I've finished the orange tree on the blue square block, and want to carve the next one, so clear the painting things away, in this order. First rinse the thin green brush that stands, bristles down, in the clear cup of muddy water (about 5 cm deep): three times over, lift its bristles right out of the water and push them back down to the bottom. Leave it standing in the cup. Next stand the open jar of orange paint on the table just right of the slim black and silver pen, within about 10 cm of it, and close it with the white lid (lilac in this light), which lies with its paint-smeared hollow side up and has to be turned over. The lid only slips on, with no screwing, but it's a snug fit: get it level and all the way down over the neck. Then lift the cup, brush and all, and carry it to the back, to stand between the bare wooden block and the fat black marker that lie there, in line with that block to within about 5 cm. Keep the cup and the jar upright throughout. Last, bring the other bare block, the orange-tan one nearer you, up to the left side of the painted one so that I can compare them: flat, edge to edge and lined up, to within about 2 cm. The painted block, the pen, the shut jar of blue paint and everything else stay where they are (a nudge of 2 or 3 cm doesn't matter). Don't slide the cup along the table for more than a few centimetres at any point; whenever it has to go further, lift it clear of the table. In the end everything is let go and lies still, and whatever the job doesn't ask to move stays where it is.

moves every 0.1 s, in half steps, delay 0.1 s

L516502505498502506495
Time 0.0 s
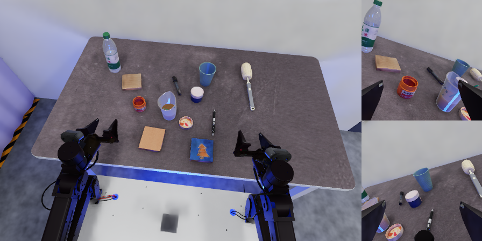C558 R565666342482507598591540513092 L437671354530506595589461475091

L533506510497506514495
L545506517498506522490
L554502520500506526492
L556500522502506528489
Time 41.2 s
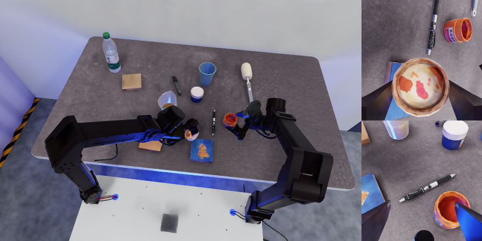C558 R556692368435562544558503581080 L517695354564570531572431507064

R452470453516488531500 L512454479501514454490
R452470453516488531500 L513452481501514454490
R452470453518488531500 L513450481501514454490
R452468453518488529500 L510450479501514454490
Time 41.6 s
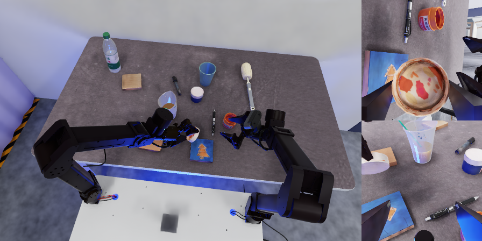C558 R548687359421543544551505586080 L518690351582552524553415504064

R454468453518488529500 L508448479500514452490
R454468453516490529500 L508448479500512452490
R459470457514490527500 L507450481503512456490
R472476472511494519500 L505458486504510468490
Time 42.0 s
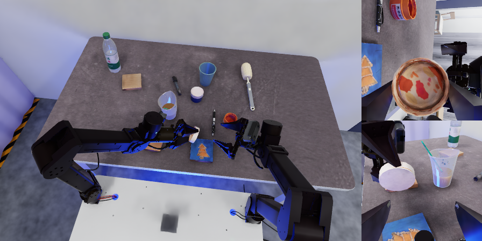C558 R540682350413525542544503590080 L519685348593532519532405503064

R478480480509496515500 L503464488502508474490
R480482479509496513500 L503470488502508476490
R480482479507496514500 L501474488502508478490
R485484483507498512500 L501472490503506482490
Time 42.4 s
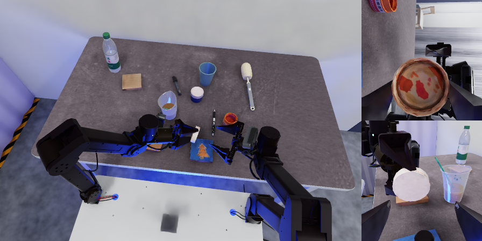C558 R534679345409512539539502592080 L519681346598516515516401503064

R487488487505498510500 L499476490503506486490
R491490491505500508500 L499480492503506488490
R491492491504500506500 L499484492501506488490
R491492491504500506500 L499484492503504488490
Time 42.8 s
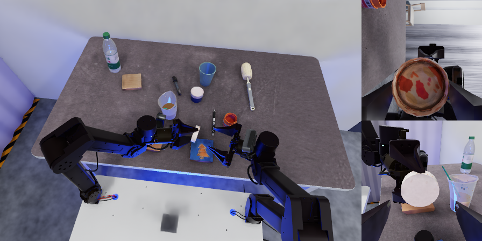C558 R531676341407504536536501593080 L520678345599508512507400503064

R491494493503502508500 L499484490503504488490
R494494496502502506500 L499484490503504490490
R498494500 L499486492502504494490
L499488492502504496490
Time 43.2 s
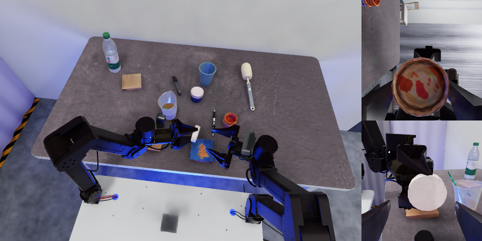C558 R530675339406501534534500594080 L519677345599503512503400503064

L499490492
L499490492
L500490494
L500492494
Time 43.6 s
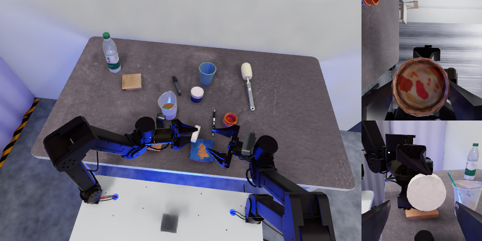C558 R530675339406500534534500594080 L519677344599503511502400503064

L500494496
hold
hold
hold
